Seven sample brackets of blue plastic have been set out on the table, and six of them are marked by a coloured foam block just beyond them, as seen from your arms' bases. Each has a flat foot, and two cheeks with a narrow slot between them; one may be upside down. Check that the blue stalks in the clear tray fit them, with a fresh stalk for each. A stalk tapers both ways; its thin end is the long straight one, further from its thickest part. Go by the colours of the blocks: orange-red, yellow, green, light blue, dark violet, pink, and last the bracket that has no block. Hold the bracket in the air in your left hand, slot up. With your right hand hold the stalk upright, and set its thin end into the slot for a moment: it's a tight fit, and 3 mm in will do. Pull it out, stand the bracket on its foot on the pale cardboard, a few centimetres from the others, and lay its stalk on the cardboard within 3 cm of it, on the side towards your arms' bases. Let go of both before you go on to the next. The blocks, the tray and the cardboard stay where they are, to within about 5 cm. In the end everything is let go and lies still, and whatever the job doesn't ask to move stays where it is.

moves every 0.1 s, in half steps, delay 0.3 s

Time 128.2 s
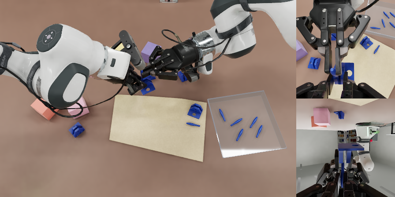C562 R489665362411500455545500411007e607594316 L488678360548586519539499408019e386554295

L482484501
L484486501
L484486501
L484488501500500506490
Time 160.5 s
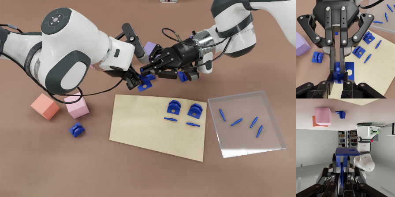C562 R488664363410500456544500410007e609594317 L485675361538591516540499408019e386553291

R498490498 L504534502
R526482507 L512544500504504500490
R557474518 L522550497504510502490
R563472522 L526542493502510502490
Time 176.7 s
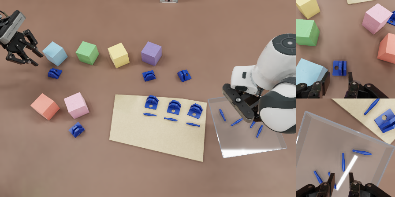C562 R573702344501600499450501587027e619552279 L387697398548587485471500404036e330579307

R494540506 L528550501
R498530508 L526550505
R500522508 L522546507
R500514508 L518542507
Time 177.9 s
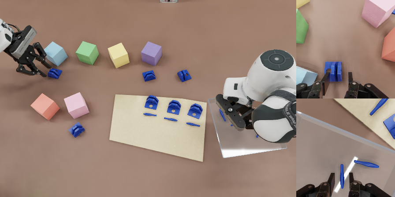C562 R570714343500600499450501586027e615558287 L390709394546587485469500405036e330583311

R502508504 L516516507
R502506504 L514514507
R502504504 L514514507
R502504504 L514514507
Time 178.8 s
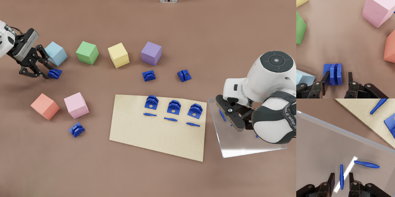C562 R570715343500600499450501586027e615558288 L393712394547587485469500405036e329585312

R504504498 L496494506
R504504498 L498496500
R504504496 L500498496
R504504496 L500498494
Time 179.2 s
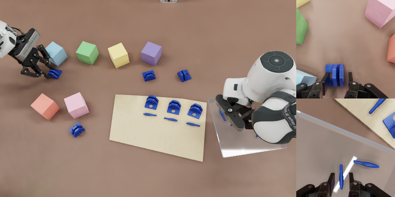C562 R570715344500600500450500587027e614558288 L393713395548586486470501404036e329586313

R504504496 L500498494
R504504496 L498498494
R504504496 L498498496
R504504496
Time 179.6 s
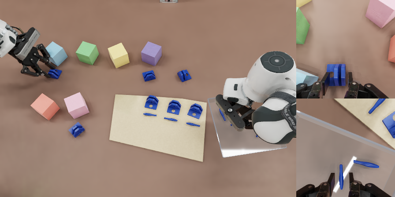C562 R570715344500600500450500587027e614558288 L393712395548586485470500405036e329586313

R504504496
R504504496
R504504496498500500472 L498498500500500500465
R504504496498500500472 L498498500500500500465
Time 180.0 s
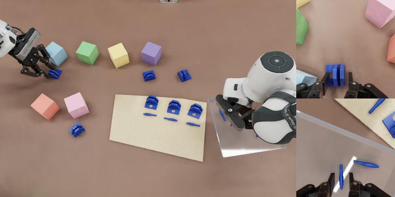C562 R570715344500600500450500587027e614558288 L393712395548586485470500405036e329586313

R504504496498500500472 L498498498500500500465
R508506492498500498487 L498498498500500500480
R508506492496500498492 L500498498500500500481
R508506492496500498492 L500498498500500500481
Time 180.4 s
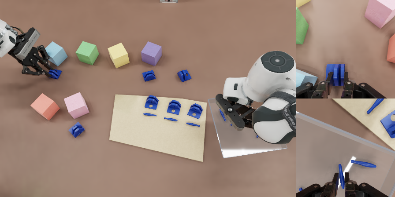C562 R570715344499600501450499587007e614558288 L393712395548586485470500405019e329586313

R508506492496500498492 L500500498500500500481
R508506492
R508506492
R508506492
R508506492
R508478492 L500478498
R508452492 L500456498
R508416492496514498492 L502416498
R506380492498530500492 L502382496
R500344496498558506492 L527370479500492500490
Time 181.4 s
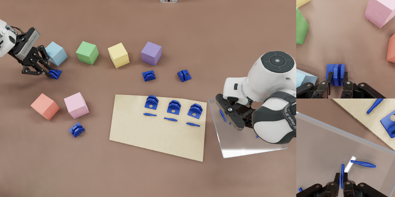C562 R570715344500600500450500587007e615557287 L393711395548587485470500405019e329585312

R498322496496580510492 L551374462500486500490
R486322495483598523492 L586414435500478502490
R476330497471608535492 L609452416500474502490
R452358508457612542492 L619484412502468502490
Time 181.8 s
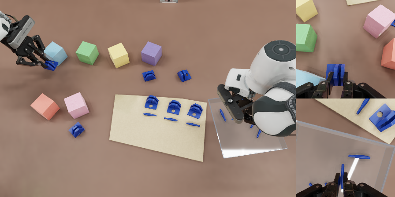C562 R570702345499600498472502596007e619553279 L396694396549586486471501404019e332577307

R433384520449614542492 L621498410502466502490
R413414531439612540492 L617500414502462500490
R397434538431608539492 L611498420504460500490
R390450544421602535492 L607496426504460500490
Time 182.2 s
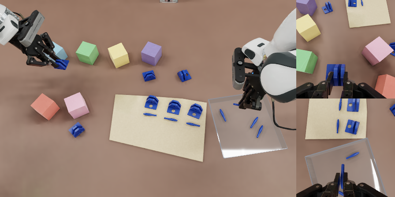C562 R565682344477596486528520594007e624548270 L415687385550586491483500401019e338567301

R386458550415598531492 L605496428504458500490
R384462554407592527492 L608496432504458500490
R382458556401586528492 L612496434504458500490
R380452558395578526492 L614496436506460498490
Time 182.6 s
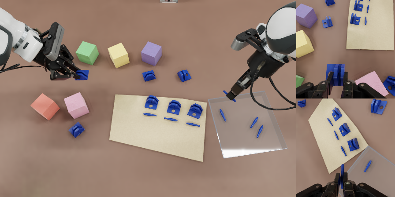C562 R552675347451583474566555551007e623550276 L435687373553585500501499400019e345562299

R380448560391572524492 L616494438506462498490
R378442564385564520492 L618494448506464498490
R374440565381556518492 L621492460506466498490
R368434569379546518492e492608612 L616492488506470498490
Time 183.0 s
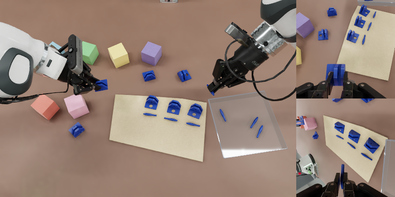C562 R537673352430560462569570483007e620559290 L454687361555583510520499402019e355559300

R362432571377538518492e492618608 L611492512506474498490
R360432567387528518492 L593486539506478498490
R364434565397520518492 L578482553506482498490
R374444551421512517492 L558482554504486498490
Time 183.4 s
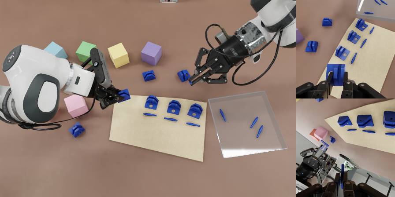C562 R521669358416532456554541427007e617572305 L473687353555582517532498405019e370559304

R381450538443508518492 L542484549504490500490
R397456524469504517492 L523486535504492500490
R408460511485504515492 L511486524502494500490
R424460507495504514492 L503482516500494500490
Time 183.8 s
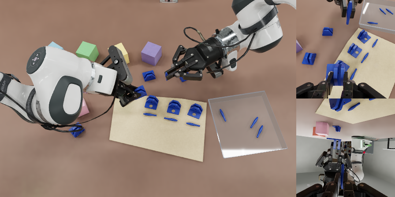C562 R504669363412509454546503411007e613587315 L484686358555581521537499407019e381560305

R436458508498504512492 L498480512500494500490
R448456514500504512492 L498476510500494502490
R457456518500506512492 L498474510500494502490
R467452521502506512492 L498472508
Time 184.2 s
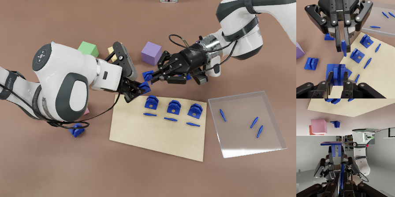C562 R494671361412504453547497412007e609594317 L486685360555581522537500407019e383560305

R473452523500506512492 L500470508
R477450525502506512492 L502472506
R477448525502506512492 L502474506
R479448525502506512492 L500480506
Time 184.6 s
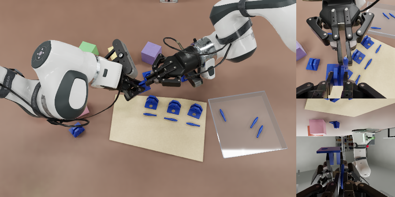C562 R491672360412504453547497412007e608596317 L486683360554581522538500407019e383559303

R479448523500506512492 L498484506
R481454521500506512492 L500488502
R487464518500506508492 L502492498
R497476514502504506492 L504494494
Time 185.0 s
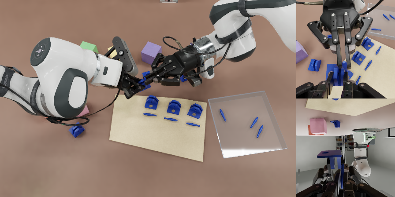C562 R490670360412503453547498412007e607596317 L486681361554581524538501408019e384557301

R504494504 L502494498
R508502496 L500494502
R508506492 L498494504
R506506490 L498494506
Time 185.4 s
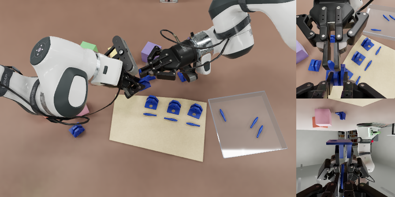C562 R487665364410500456544500410007e607596317 L487681360554581523539500408019e384557300

R504506488 L498496504
R504506490 L500498502
R504504492 L500500502
R504502496
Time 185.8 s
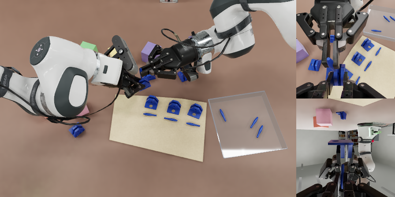C562 R488665364410500456544499410007e608596317 L486680361554581523540500408019e384557300

hold
hold
hold
hold
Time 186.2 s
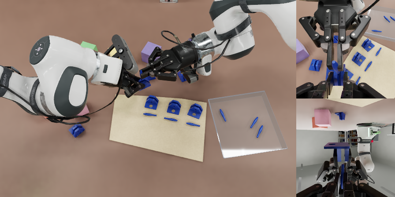C562 R488666363410500456544500410007e608596317 L486680361554581523540500408019e384556299

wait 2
L498496502
L496492502
L496490502
L496490502
L496490500
L496488500
L496488498
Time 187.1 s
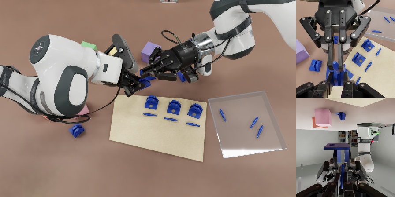C562 R488666363410500456544500410007e608596317 L486679361554581523540500408019e384556299

L496488498
L494486498
L494486498
L494484500
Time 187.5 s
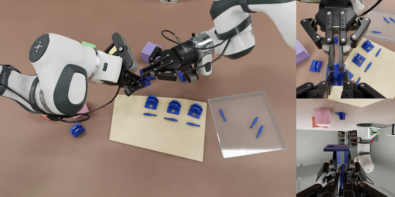C562 R488666363410500455545501410007e608595317 L487678361554581523539500408019e383556298

L494484500
L494488500
L494490500
L494492500
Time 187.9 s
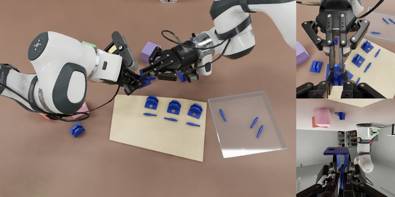C562 R488666363411500455545500411007e608595317 L487677361554581523539500408019e383555297

L494494500
L494496500
L494496500
L494498500
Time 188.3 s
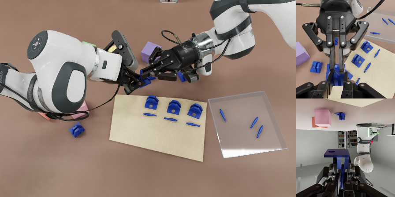C562 R488666363411500455545500411007e608595317 L487676361554581523539500408019e383555297

L494500500
L494500500
L494502500
L494502500
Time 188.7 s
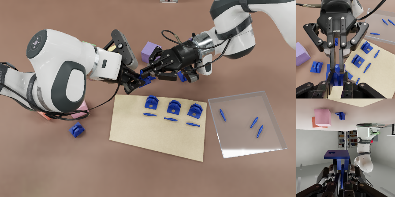C562 R488666363410500455545500410007e608595317 L487675361554581523539500408019e383555296

L494502500
L494502500
L496502500
hold
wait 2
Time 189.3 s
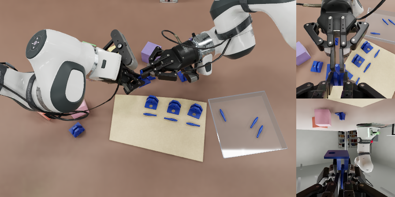C562 R488666363410500455545500410007e608595317 L486676361554581523540500408019e383554296

hold
L498506502
L500510502
L500518502
L500526502
R498496500 L502534504
R498490500 L506540504
R528480509 L522548493
